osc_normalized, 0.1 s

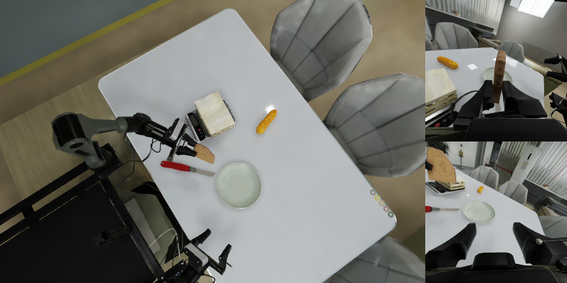R 249 -218 177, 90 28 -34, 40 -85 35, 74. L 344 103 171, 57 -79 -25, -76 -62 22, 17. Camera 295 -110 1165, 12 20 -97, 86 -51 0

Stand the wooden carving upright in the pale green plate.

[0.074, 0.104, -0.014, -0.054, -0.006, 0.178, -0.65, -0.016, -0.031, 0.001, 0.093, -0.108, -0.105, 1.00]
